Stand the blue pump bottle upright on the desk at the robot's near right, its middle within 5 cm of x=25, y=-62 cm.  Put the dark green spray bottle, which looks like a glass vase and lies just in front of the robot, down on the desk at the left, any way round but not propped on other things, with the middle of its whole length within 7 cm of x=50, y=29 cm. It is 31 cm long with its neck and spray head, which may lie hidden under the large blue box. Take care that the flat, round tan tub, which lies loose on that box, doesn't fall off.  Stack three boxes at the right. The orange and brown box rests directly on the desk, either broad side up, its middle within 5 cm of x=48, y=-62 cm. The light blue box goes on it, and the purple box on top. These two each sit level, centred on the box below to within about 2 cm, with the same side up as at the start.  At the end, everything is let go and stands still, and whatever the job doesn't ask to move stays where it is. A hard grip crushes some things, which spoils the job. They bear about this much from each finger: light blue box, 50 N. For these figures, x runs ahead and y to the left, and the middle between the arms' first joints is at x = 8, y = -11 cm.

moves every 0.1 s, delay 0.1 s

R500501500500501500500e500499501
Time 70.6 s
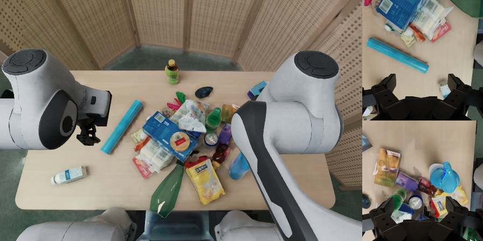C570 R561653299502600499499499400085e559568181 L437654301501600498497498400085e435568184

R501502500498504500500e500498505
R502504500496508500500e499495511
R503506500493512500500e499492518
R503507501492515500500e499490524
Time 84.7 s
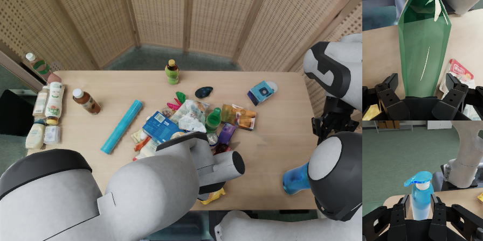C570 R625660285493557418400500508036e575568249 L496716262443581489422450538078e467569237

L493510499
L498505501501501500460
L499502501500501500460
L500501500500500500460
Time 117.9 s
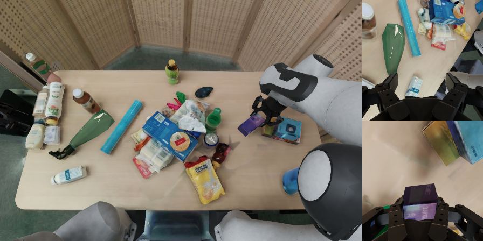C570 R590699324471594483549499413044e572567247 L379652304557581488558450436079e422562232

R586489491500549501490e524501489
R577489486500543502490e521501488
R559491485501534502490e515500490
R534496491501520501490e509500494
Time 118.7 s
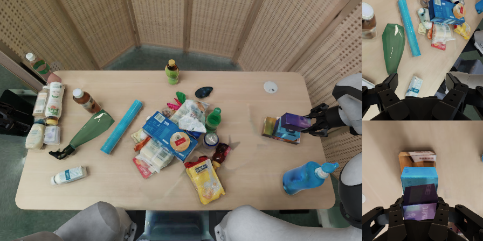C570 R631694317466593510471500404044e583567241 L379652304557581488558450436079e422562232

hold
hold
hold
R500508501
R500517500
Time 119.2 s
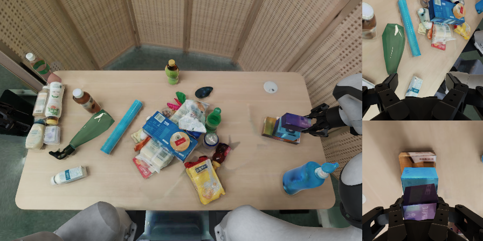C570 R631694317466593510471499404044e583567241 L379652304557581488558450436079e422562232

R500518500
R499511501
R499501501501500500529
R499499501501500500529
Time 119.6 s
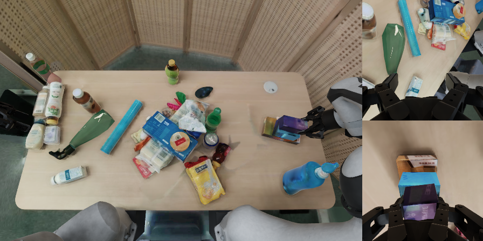C570 R631700317466593509471499404044e586569244 L379652304557581488558450436079e422562232

R499500500501501500529
R499500500501501500520
R499488499500500500511
R499475499
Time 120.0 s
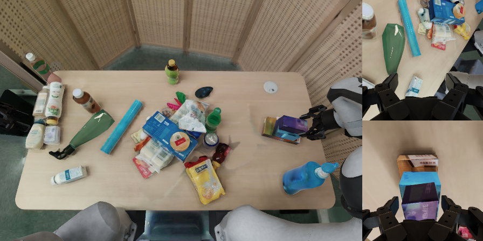C570 R631700317466593510471500404072e585569243 L379652304557581488558450436079e422562232

R499460499
R500456499
R500460499
R500464499
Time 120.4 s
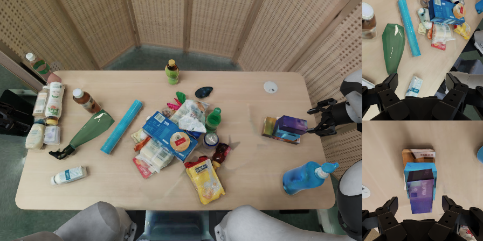C570 R631684317466593510471500404073e580565237 L379652304557581488558450436079e422562232

R500481498
R500495498
R500504499
R501503500
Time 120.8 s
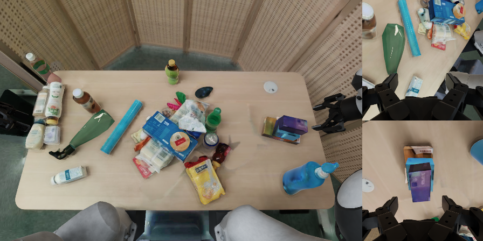C570 R631677317466593510471500404073e577564234 L379652304557581488558450436079e422562232

hold
hold
hold
hold
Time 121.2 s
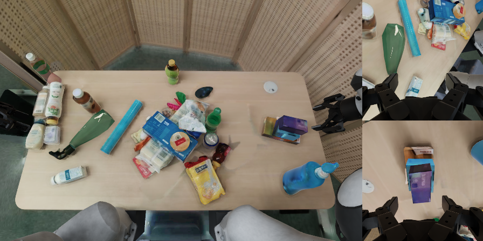C570 R631677317466593510471500404073e577564235 L379652304557581488558450436079e422562232

hold
hold
hold
hold
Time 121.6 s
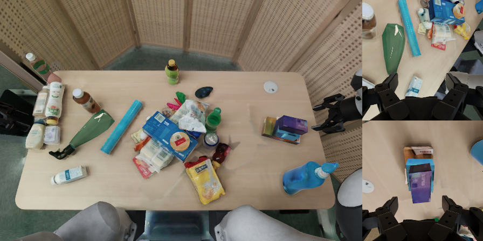C570 R631677317466593510471500404073e577564235 L379652304557581488558450436079e422562232

hold
hold
hold
hold
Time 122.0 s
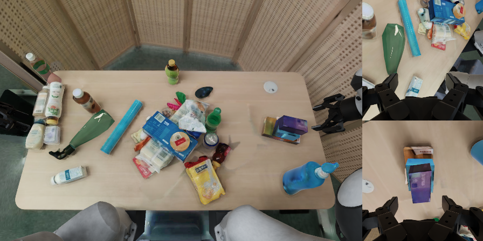C570 R631677317466593510471500404073e577564234 L379652304557581488558450436079e422562232

hold
hold
hold
hold
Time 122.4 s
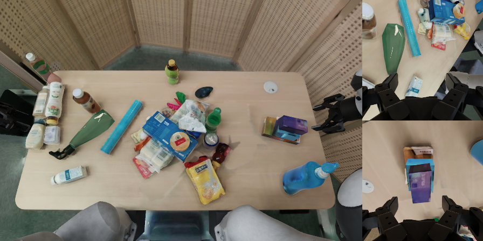C570 R631677317466593510471500404073e577564234 L379652304557581488558450436079e422562232

done
